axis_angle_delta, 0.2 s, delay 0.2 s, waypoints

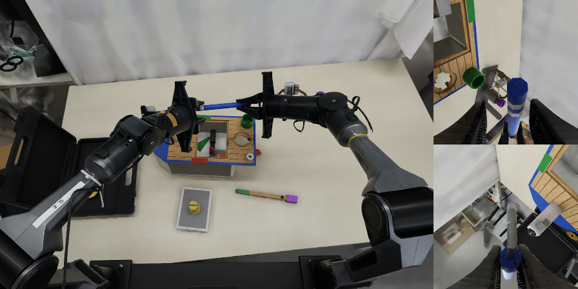R 407 -84 279, 38 83 -41, -71 -3 -71, 13. L 377 31 296, 62 -47 -63, 72 3 70, 36. Camera 0 -11 866, 45 0 -90, -3 -100 -1

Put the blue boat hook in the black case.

right position: 0.0 0.0 0.0; rotation: -0.22 0.17 0.96 0.4; gripper: 0.0
left position: 1.3 -0.9 -0.5; rotation: -0.60 -0.74 -0.30 1.2; gripper: 3.6
